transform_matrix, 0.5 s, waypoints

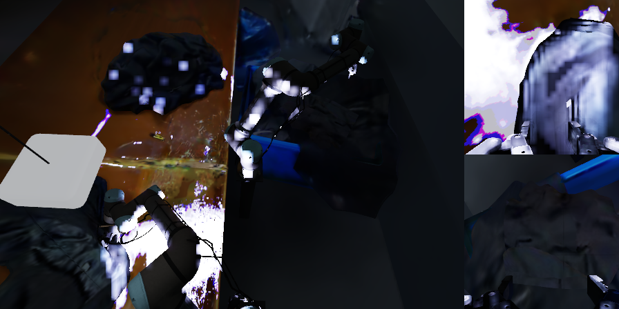R -544 -906 288, -12 9 -99, 83 -53 -15, 87. L 676 99 54, 26 49 -83, 38 74 55, 48. Camera 72 310 1261, 3 -53 -85, -100 -5 0
right matrix: 0.541 0.832 -0.120 -0.544 0.841 -0.535 0.085 -0.906 0.006 -0.147 -0.989 0.288; gripper: 0.087
left matrix: -0.890 0.376 0.257 0.676 0.455 0.744 0.488 0.099 -0.008 0.552 -0.834 0.054; gripper: 0.048

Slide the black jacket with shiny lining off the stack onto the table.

right matrix: 0.545 0.829 -0.125 -0.544 0.838 -0.538 0.088 -0.906 0.005 -0.153 -0.988 0.288; gripper: 0.088
left matrix: -0.890 0.381 0.250 0.670 0.456 0.745 0.488 0.101 0.000 0.548 -0.837 0.060; gripper: 0.000
